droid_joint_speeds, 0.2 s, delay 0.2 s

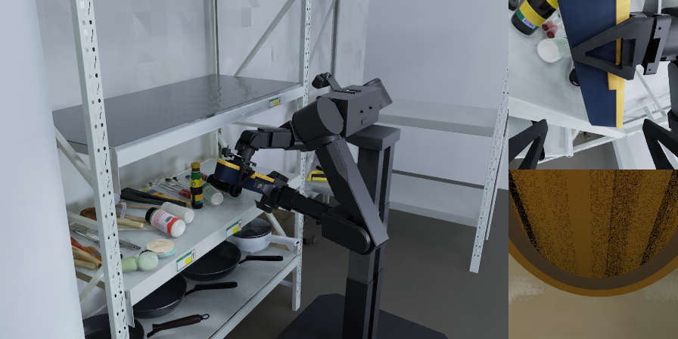R joints -54 9 73 -93 -56 2 71, 390 124 123, 10 48 -87, 97 -23 -1, 66. L joints -33 -5 -10 125 53 1 -14, 269 104 110, 91 -38 -13, -12 -56 82, 99. Camera -669 1454 787, 55 -76 -34, -81 -59 0

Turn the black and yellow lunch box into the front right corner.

[-0.04, 0.23, 0.01, -0.08, -0.14, 0.06, -0.03, 0.50, 0.03, -0.05, -0.01, 0.04, -0.16, 0.05, -0.07, 0.00]
